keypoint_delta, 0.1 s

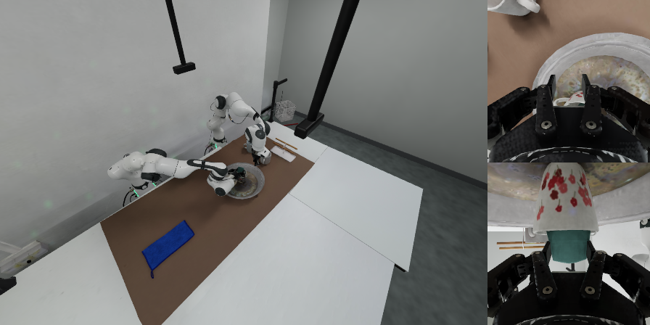R -27 1015 879, 37 37 85, -91 -3 41, 54. L 92 966 915, -4 98 19, 20 19 -96, 40. Camera 1127, 0 72 69, 100 0 0

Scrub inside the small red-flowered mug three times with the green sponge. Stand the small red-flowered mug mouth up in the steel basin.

R502503502467499513539501482 L500500500501501495499499504
